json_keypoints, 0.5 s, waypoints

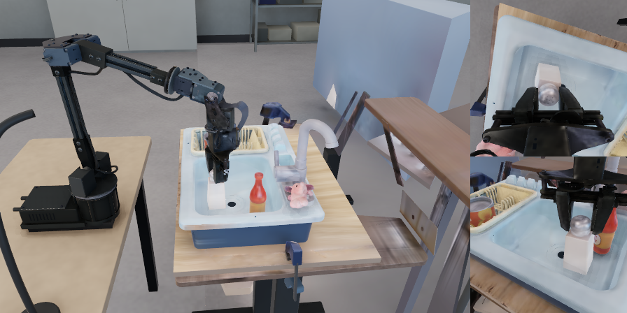R 266 -82 134, 1 -1 -100, -31 95 -1, 24. Camera 256 -690 530, 6 86 -51, 100 -7 0
{"arm": {"points": [265.2, -81.1, 254.2, 273.3, -102.8, 134.4, 259.7, -60.7, 134.0]}}

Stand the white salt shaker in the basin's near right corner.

{"arm": {"points": [258.6, -103.5, 232.7, 262.0, -113.1, 112.7, 256.2, -93.9, 112.7]}}
